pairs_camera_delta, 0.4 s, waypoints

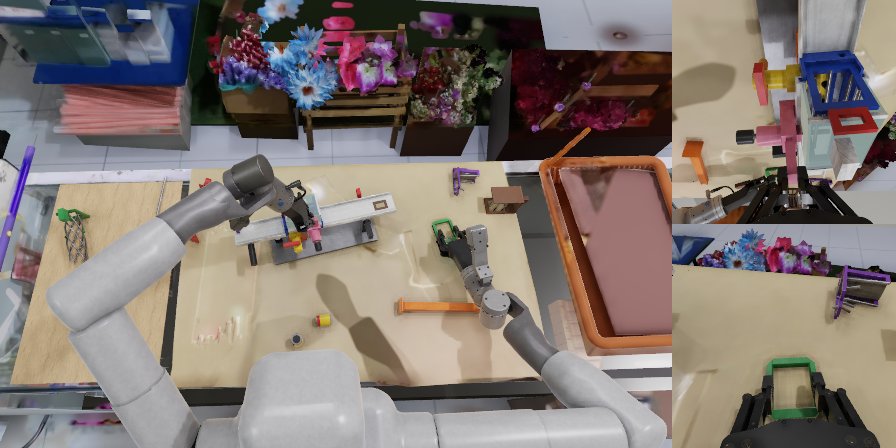R 297 22 1181, -22 -67 71, 97 -23 8, 36. L -59 -10 1032, 37 29 88, -22 -90 38, 9. Camera 1125, -1 -40 -92

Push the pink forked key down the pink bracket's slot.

R: position x=+0 y=+0 z=+0 rotation rx=+0.0 ry=+0.2 rz=+0.1 grip=+1 | L: position x=+0 y=+2 z=+5 rotation rx=-0.1 ry=+0.1 rz=-0.1 grip=-9
